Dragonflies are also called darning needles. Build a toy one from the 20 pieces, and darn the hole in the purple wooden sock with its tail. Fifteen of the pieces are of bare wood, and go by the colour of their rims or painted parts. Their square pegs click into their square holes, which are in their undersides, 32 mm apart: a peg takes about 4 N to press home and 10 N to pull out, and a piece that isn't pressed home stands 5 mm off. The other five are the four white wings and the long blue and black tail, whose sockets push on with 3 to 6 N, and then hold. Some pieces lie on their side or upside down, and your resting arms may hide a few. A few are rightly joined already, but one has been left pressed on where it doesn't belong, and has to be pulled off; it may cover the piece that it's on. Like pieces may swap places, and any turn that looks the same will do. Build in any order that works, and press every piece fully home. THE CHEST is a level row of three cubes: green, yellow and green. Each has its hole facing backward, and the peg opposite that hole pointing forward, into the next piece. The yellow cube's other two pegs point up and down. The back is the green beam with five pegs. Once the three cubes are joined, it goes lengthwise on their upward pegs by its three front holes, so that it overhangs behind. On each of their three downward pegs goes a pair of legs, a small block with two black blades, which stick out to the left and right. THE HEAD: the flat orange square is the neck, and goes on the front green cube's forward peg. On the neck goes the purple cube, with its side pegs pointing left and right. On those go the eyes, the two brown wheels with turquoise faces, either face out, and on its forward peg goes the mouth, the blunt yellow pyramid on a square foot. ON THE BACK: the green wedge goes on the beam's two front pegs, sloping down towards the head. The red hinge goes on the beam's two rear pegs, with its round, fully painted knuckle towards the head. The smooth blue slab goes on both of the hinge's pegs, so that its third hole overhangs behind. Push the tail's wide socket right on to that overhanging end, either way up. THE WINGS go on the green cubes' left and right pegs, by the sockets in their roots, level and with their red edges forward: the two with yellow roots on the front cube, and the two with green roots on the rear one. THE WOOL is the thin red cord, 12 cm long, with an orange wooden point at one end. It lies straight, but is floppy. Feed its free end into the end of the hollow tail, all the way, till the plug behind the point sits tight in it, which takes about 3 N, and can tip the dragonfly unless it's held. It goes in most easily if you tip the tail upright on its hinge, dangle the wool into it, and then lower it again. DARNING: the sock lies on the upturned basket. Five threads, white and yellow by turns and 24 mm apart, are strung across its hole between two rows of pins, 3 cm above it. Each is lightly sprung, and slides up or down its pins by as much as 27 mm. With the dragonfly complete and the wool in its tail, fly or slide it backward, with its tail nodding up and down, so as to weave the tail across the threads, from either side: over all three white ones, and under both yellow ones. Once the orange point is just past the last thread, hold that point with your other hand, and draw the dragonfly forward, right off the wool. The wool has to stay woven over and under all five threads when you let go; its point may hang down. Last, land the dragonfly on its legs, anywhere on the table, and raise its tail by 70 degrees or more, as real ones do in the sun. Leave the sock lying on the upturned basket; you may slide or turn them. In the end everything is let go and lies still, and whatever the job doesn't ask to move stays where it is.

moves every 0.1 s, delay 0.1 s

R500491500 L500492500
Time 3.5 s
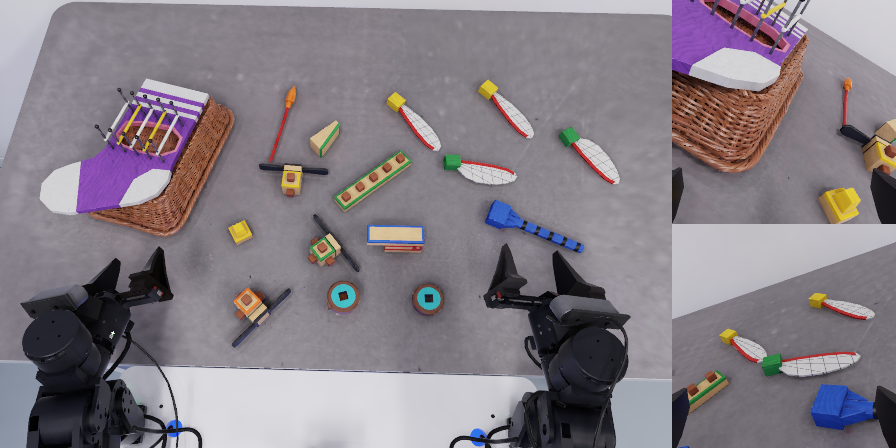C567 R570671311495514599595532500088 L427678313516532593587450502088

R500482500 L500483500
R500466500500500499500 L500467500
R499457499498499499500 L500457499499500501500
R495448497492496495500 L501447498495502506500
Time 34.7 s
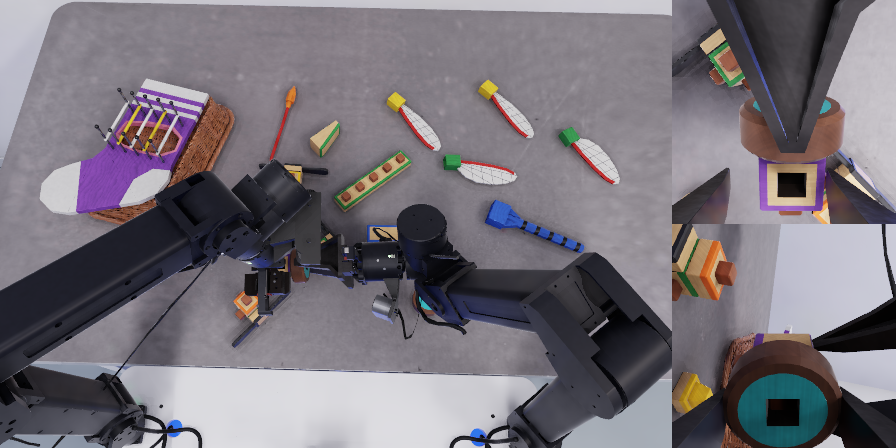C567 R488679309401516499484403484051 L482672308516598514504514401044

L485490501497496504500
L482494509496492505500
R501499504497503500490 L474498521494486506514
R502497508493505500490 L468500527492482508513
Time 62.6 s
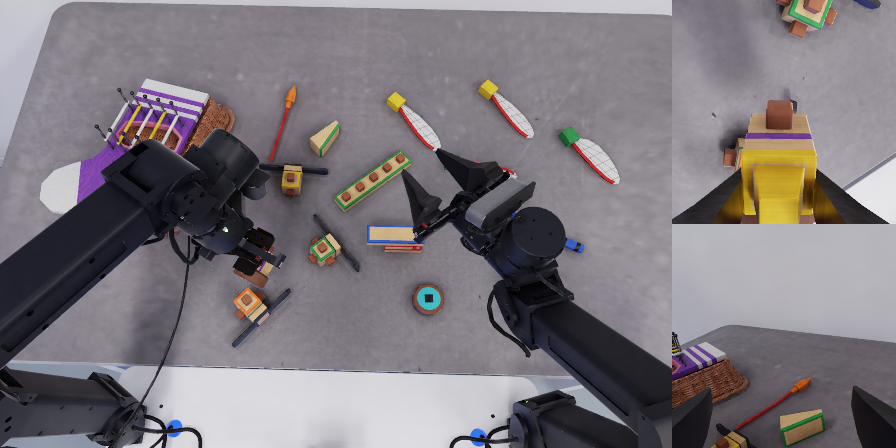C567 R530654337439499579578515560066 L469672305514599496581487443031

R502500501 L475505478499511516490
R502500501 L479504481499509513490
R502500501 L485502486499506509490
R502501501 L488501489499504507490
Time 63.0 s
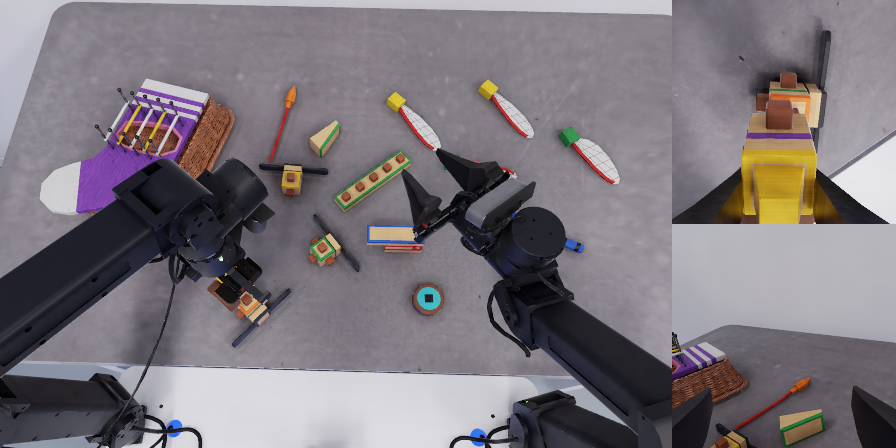C567 R530654337440499580579515560066 L464674300500600496575498434031

L492500492499502504490
L494499493
L495498494
L495498495
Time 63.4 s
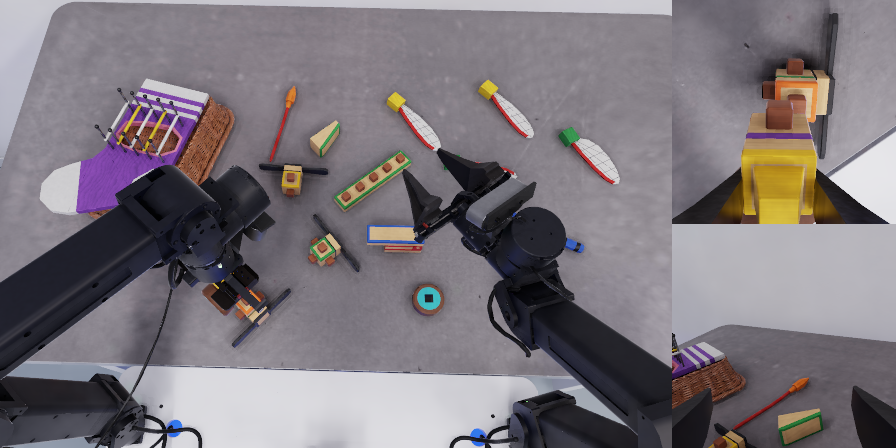C567 R530655337440499580579515559066 L463675299498600497575499433031

L495499495
L496499495
L496499495
L496499495
L496499495
L496499495
L495499495
L496499496
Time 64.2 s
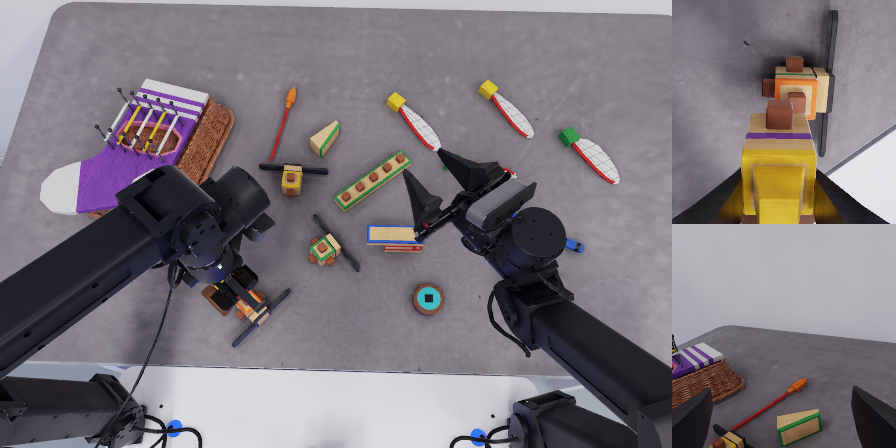C567 R530655337440499580579515559066 L462674298498600496574499433031

L498499497
L498499498
L498499498
L498499498
L498499498
L498499498
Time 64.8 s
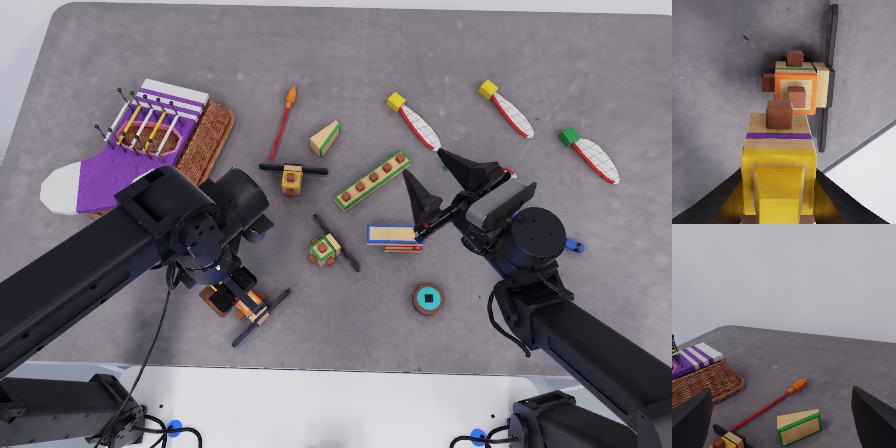C567 R530655337440499580579515559066 L462674298497600496574499433031

hold
hold
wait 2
L502504500
L505507501
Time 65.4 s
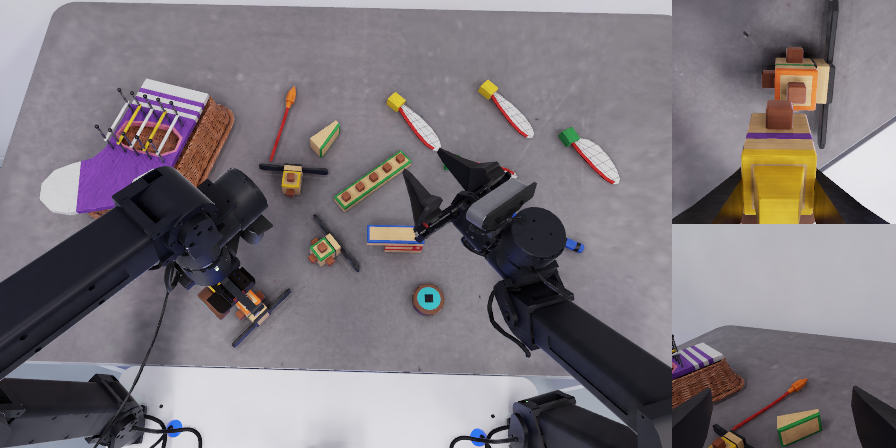C567 R530655337440499580579515559066 L462675297497600495574499433031

L510512502
L513516502
L511516501
L508513502
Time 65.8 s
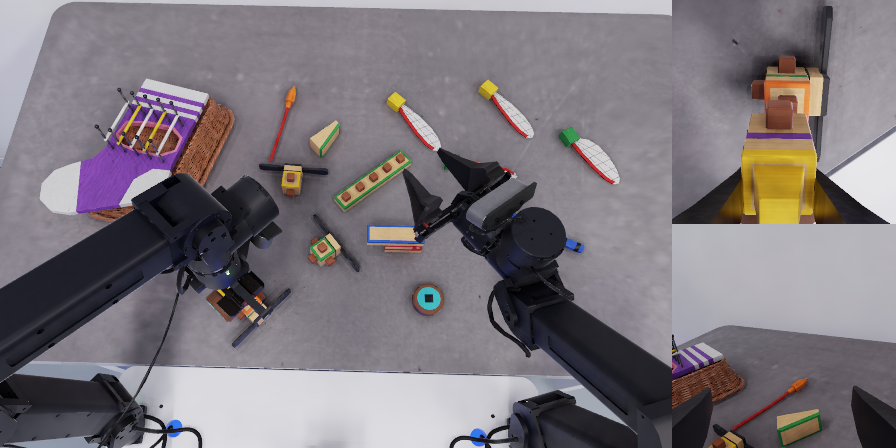C567 R530655337440499580579515559066 L465680297497600495574499433031

L505509502
L503507501
L502504501
L502502501
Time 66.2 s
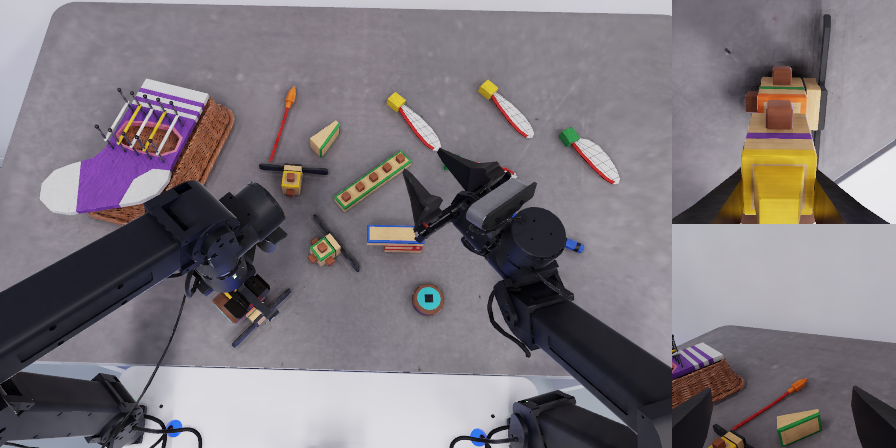C567 R530655337440499580579515559066 L465682298497600495574499433031

L502501501
L502501501
L502501501
hold
hold
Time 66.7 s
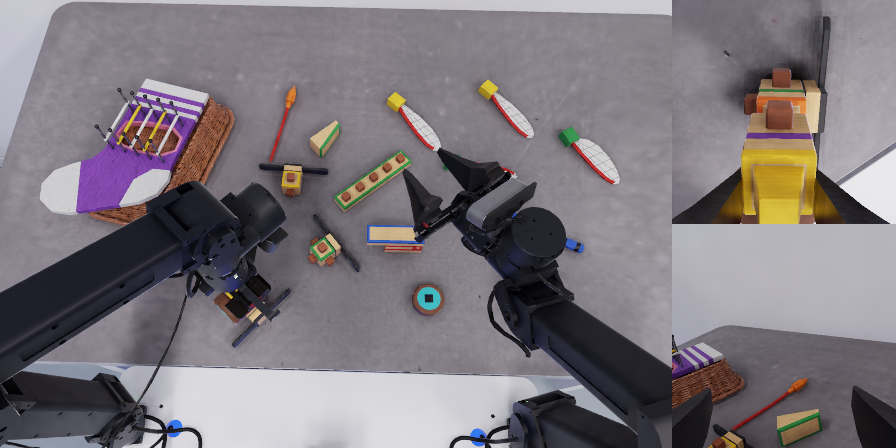C567 R530655337440499580579515559066 L466682298497600495574499433031

hold
L502500500501500498490
L502500500
L502500500
hold
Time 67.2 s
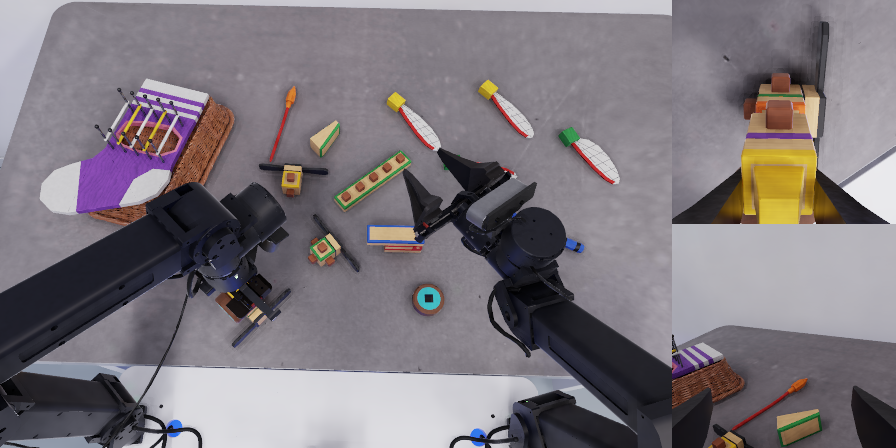C567 R530655337440499580579515559066 L466682298498600496574499433031

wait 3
L499500499
L499501499499500499490
L499502499
L500503500
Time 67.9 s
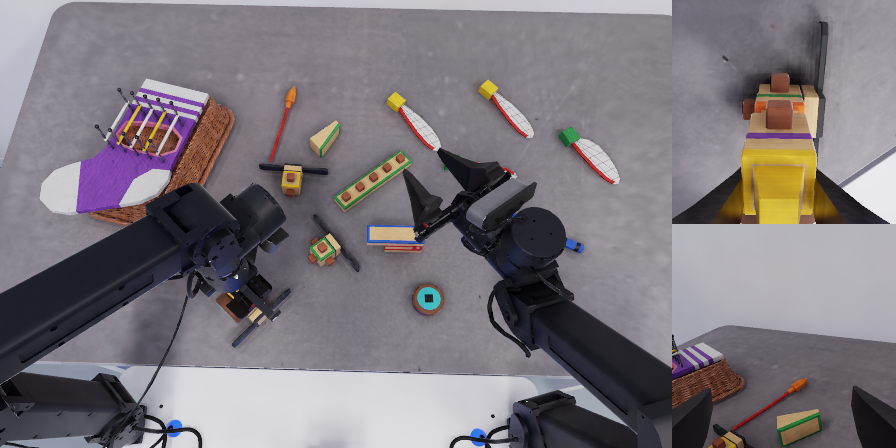C567 R530655337440499580579515559066 L466683298498600496575498433031

L500503500
L500503500
L500504500
L499504500
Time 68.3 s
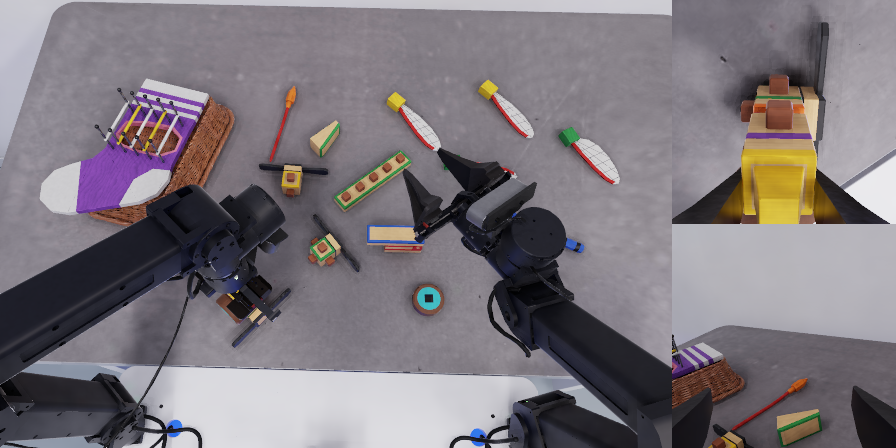C567 R530655337440499580579515559066 L466684298499600496575498433031

L499503500
hold
hold
hold
